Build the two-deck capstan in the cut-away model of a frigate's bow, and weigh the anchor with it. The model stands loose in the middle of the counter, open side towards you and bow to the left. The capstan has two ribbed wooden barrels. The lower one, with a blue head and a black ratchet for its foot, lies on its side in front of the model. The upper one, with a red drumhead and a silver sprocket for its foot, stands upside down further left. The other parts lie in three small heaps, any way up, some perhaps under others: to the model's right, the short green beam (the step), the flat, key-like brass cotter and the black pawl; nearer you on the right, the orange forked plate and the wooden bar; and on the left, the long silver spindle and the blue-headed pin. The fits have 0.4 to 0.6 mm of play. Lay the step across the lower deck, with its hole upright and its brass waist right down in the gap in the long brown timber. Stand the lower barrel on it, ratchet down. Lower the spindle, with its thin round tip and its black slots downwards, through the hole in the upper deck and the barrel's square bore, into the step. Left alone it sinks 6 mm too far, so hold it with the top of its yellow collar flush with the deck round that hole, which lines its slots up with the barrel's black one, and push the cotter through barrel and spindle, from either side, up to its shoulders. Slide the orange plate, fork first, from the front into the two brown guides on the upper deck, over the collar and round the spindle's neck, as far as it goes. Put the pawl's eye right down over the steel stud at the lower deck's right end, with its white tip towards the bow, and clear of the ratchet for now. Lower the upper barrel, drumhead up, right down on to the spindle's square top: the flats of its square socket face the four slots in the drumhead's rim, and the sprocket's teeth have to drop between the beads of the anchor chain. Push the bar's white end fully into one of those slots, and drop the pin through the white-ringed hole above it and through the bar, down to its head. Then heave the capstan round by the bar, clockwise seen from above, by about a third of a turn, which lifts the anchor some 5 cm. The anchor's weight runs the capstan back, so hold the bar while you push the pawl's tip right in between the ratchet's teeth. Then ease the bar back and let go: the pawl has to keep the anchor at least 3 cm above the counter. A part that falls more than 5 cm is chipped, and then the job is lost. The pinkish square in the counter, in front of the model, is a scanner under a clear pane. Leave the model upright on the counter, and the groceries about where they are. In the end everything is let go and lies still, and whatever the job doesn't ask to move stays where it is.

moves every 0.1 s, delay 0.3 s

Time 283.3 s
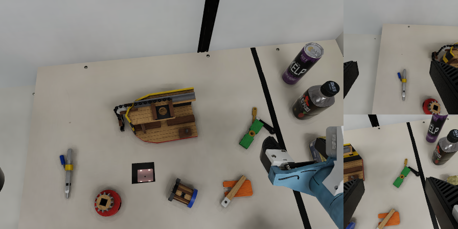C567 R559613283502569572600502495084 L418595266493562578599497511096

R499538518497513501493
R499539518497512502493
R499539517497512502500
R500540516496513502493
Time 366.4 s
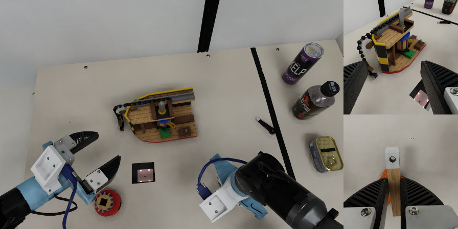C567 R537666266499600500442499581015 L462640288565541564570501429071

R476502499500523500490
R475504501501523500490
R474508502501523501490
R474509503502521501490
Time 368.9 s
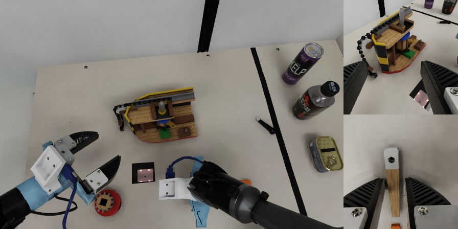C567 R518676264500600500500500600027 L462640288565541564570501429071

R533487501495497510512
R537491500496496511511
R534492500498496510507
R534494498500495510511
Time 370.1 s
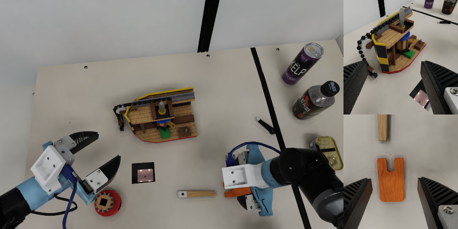C567 R547668269479598498493500600064 L462640288565541564570501429071

R505497495499499504500
R504497495499499504500
R504497495499499504500
R503497495499499504500
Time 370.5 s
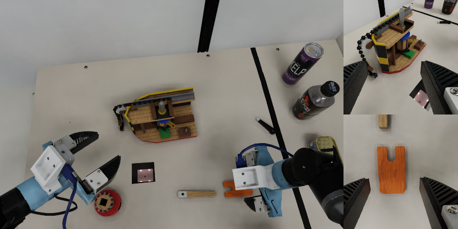C567 R552669269477597499493499600068 L462640288565541564570501429071

R500497495499500504500
R497497495499500504500
R495497495499500503500
R495496496499500503500
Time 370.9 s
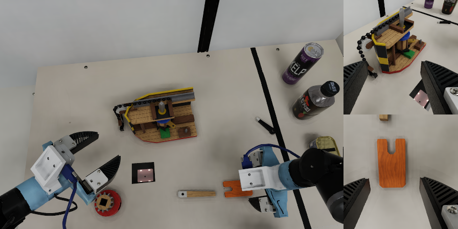C567 R554669269475597500492498600068 L462640288565541564570501429071

R495496496
R495495497
R496496497
R498497498
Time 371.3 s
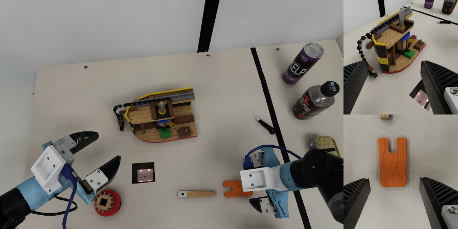C567 R554670269475597499492499600068 L462640288565541564570501429071

R499498500
hold
hold
hold
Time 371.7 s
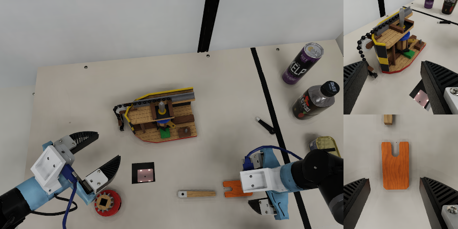C567 R553669268473596498492499600068 L462640288565541564570501429071

R499506501500500500492
R499512501500500500492
R499515501500499500495
R499513501
R500512501
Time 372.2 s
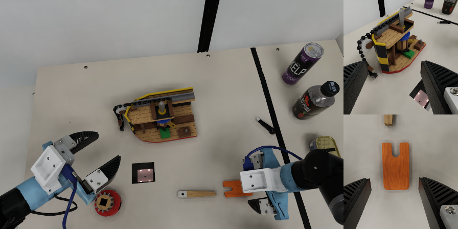C567 R553669267472596499492499600063 L462640288565541564570501429071

R500512501
R500513500
R500513500
R500511500
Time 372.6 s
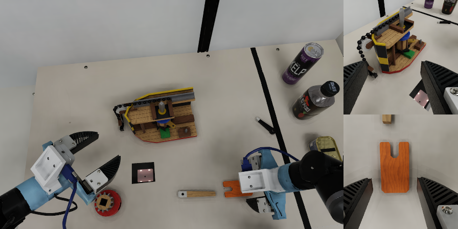C567 R553672268472596499492499600061 L462640288565541564570501429071

R500510500
R500510500
R500508499499500499491
R500506499499500499491
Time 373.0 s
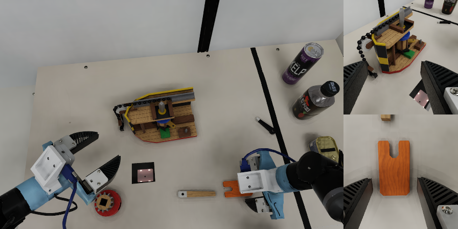C567 R553674268472596499492499600061 L462640288565541564570501429071

R500505499499500499494
R500505499
R500505499
R500504499
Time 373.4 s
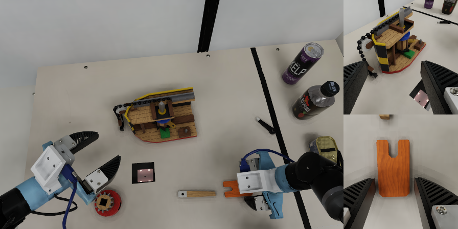C567 R553675268472596499492499600052 L462640288565541564570501429071

R501502500500501500460
R501501500500500500460
R500501500500500500460
R500500500500500500460
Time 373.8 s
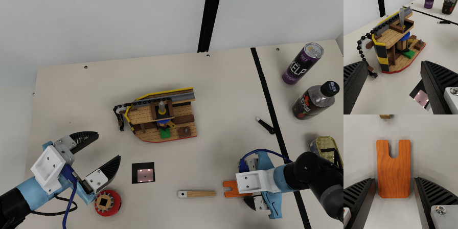C567 R553676268472596498492499600048 L462640288565541564570501429071

R500500500500500500460
hold
hold
hold
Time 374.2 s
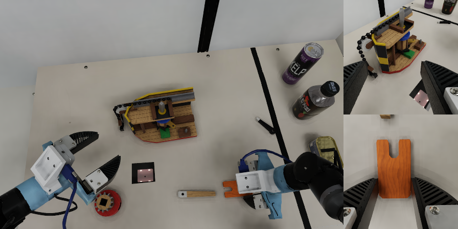C567 R553677268472596498492500600043 L462640288565541564570501429071

hold
R499487501500501500490
R498474502500502500490
R491468505500510500490
R484467507500516500490
R478472509500521500490
R475475511500523500490
R471477512500524500490
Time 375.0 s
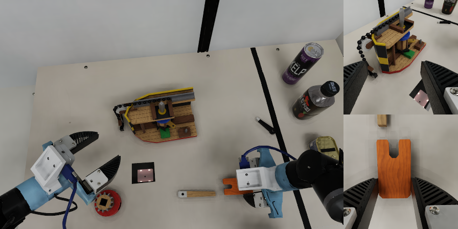C567 R551671269472596500498500600043 L462640288565541564570501429071

R468476514501524500490
R466476517502525499490
R465476519503525499490
R464476520503525500490
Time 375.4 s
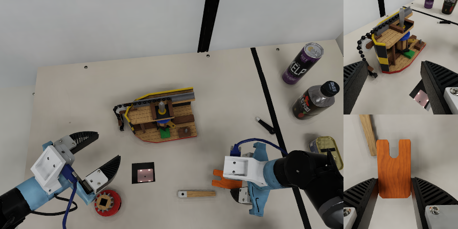C567 R542665271473596504522502597043 L462640288565541564570501429071

R464478520503525500490
R465480519502525500490
R465481518502526500490
R467482518502526501490
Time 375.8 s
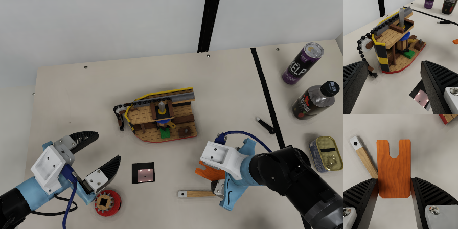C567 R530659274476597510547502588043 L462640288565541564570501429071

R468483517502525501490
R471483516502525500490
R473484514502525500490
R476485512502525500490
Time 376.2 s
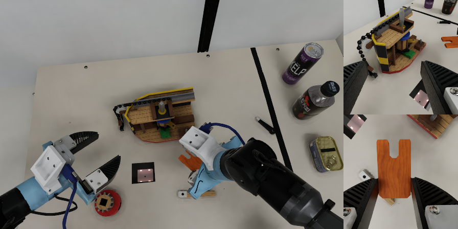C567 R518655279481597516569502572043 L462640288565541564570501429071

R478485512502525500490
R479485512502524500490
R480485512502524500490
R483487514503522500490
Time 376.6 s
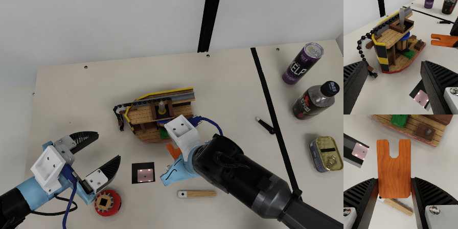C567 R508652282486597521586501551043 L462640288565541564570501429071

R487489515503519500490
R490490515503515500490
R495491515502509500490
R498492514502505499490
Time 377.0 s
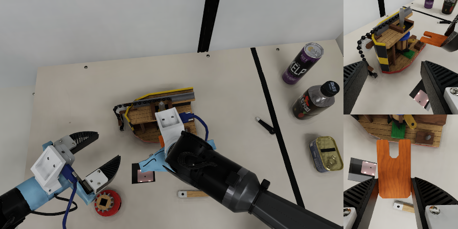C567 R501650285492597525596501528043 L462640288565541564570501429071

R500492513
R502493513
R503493514
R503493515
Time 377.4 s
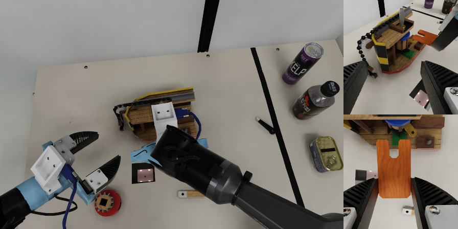C567 R497649288494596526598501519043 L462640288565541564570501429071

R503492513
R504492509
R504492506
R504492505
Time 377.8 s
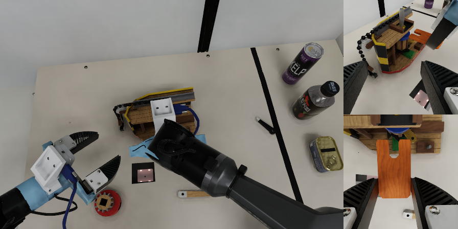C567 R497650291495596526598500518043 L462640288565541564570501429071

R504492505
R504492505
R503493505
R502495504
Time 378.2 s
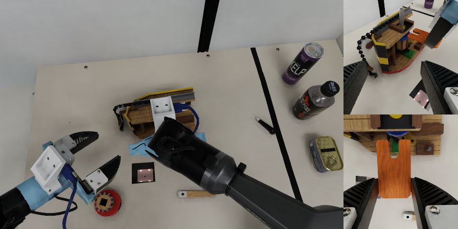C567 R497650292495596526598500518043 L462640288565541564570501429071

R501496502
R500498501
R500498500
hold
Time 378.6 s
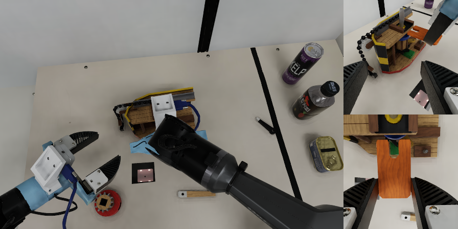C567 R498648293496596527598499518043 L462640288565541564570501429071

hold
R499498502
R499498503
R499499505
R499501506
R499503505
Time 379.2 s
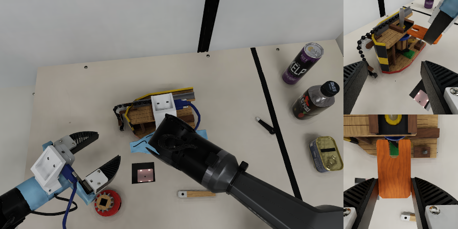C567 R498648293496596527598499518043 L462640288565541564570501429071

R499505504
R499507503
R499507504
R498506507
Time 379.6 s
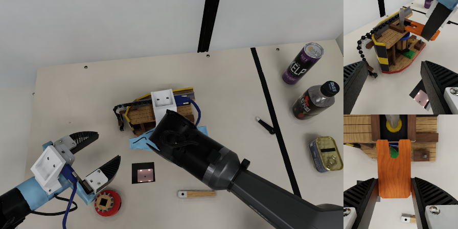C567 R497646295495596528598500518043 L462640288565541564570501429071

R498506510
R497505511
R497506511
R498506510
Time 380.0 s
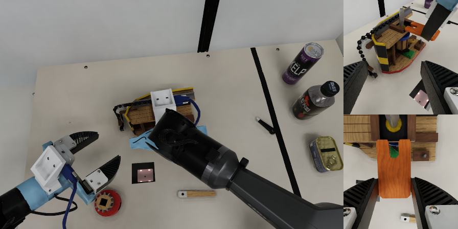C567 R498646295496596527598499518043 L462640288565541564570501429071

R497506510
R497506510
R497506510
R497504509
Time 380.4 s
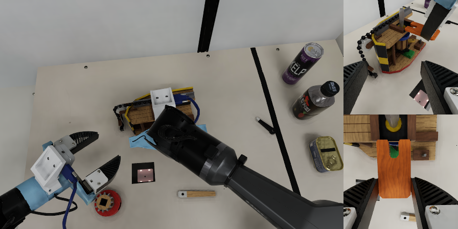C567 R498646295496596526598499518043 L462640288565541564570501429071

R497502508
R497500507
hold
R500499496
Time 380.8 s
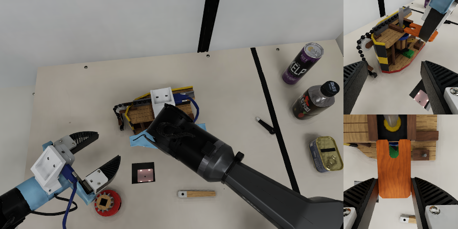C567 R497648297497597526598499518043 L462640288565541564570501429071

R500499495
R500499495
R500499496
R500499496
R501499496
R501499497
R501499498
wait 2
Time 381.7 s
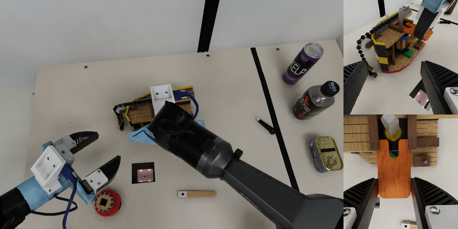C567 R497648299496596528598499517043 L462640288565541564570501429071

hold
R499500504
R498500510
R498500509
R497500512
R497501515
R496501516
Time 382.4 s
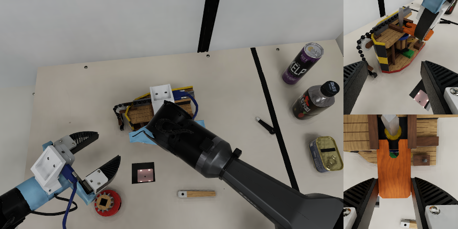C567 R497648299497596527598499518043 L462640288565541564570501429071

R497502512
R497501512
R497501512
R497501513
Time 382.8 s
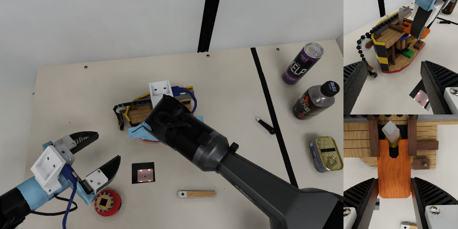C567 R497648301497596527598498517043 L462640288565541564570501429071

R497501513
R497501511
R498501509
R498501507
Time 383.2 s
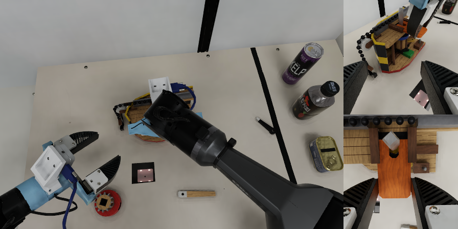C567 R496648303497596527598498517043 L462640288565541564570501429071

R498501506
R498501506
R498501506
R498501505
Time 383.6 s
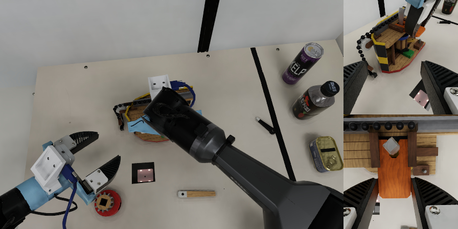C567 R496648304497596527598498518043 L462640288565541564570501429071

R498501504
R499501502
hold
hold
hold
